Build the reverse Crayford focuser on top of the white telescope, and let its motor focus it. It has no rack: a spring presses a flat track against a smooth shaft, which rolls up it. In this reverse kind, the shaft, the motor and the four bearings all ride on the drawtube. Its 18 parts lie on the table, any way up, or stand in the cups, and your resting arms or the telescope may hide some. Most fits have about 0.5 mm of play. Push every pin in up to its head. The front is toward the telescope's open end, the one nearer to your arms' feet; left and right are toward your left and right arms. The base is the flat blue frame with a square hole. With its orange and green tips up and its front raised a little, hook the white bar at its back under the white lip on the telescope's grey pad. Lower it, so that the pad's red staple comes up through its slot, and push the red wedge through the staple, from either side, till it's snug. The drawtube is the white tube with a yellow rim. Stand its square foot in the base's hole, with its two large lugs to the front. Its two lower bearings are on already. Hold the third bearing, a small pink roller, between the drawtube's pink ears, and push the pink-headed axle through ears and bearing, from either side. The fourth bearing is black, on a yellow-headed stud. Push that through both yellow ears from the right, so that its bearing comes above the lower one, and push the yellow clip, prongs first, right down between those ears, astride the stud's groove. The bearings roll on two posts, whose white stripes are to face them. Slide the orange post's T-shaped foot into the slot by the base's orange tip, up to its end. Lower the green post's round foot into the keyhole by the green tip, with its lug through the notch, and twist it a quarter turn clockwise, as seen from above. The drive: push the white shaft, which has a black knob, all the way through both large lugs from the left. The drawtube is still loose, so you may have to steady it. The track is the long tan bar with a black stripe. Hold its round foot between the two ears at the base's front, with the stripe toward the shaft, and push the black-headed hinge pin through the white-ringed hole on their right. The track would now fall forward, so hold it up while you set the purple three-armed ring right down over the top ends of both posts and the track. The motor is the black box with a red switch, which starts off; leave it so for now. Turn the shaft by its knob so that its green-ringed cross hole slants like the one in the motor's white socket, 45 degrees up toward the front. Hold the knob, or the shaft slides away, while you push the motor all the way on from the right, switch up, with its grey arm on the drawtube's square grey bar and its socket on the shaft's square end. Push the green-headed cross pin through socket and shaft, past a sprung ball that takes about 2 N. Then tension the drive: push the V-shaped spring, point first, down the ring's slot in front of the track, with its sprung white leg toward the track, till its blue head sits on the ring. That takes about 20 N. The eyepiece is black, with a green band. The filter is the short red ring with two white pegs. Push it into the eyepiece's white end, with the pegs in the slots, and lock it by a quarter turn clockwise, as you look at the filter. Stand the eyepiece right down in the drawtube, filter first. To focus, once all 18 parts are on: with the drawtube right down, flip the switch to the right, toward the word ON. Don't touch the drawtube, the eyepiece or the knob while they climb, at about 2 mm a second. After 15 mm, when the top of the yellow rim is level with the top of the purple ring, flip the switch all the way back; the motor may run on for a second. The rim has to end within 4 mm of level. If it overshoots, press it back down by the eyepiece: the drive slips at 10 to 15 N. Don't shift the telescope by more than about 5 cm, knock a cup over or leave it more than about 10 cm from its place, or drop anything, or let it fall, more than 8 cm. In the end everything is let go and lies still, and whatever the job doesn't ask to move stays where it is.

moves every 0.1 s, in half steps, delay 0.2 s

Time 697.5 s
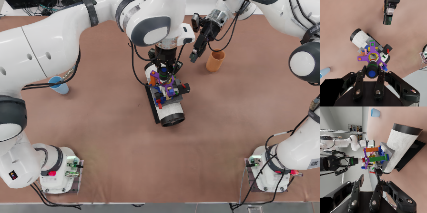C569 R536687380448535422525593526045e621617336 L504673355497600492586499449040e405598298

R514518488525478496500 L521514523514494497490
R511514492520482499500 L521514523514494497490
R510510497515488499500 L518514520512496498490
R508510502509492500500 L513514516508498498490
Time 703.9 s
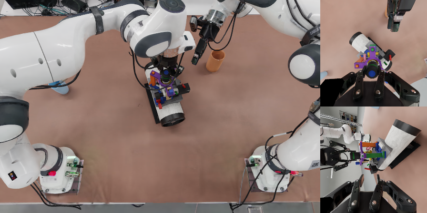C569 R538690377458547422523588541045e618615334 L506682358498600500587501451040e405599298

L502520499
L502516499
L502512499
L502510499
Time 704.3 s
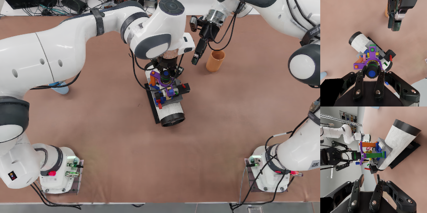C569 R538690377458547422523588541045e618615334 L506684358498600500587501451040e405599298

L502508499
L502508499
L502508499
L502506499
L502504499
hold
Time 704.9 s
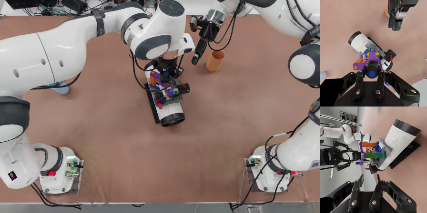C569 R538690377458547422523588541045e618615334 L506685358498600500587501451040e406599298

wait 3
L502500499
L500504500
L500508500
L499510498
L499512498498500501490
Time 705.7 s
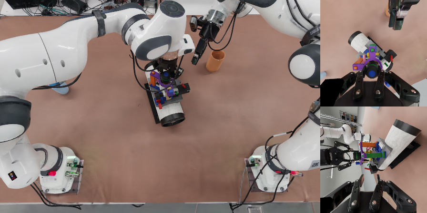C569 R538690377458547422523588541045e618615334 L506686358498600499587502451040e406599298

L499514498
L499512498
L499510498
L499510498
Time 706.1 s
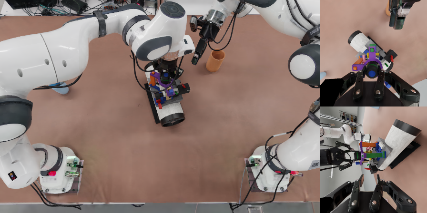C569 R538690377458547422523588541045e618615334 L506687358497600499587502451040e406599298

L499510498
L499510498
L499510498
L499510498
L499510498
L499510498
L499510498
L499510498
L499510498
L499510498
L499504498498500501514
L499500498500500500514
L499500498500500500514
L502500499500500500511
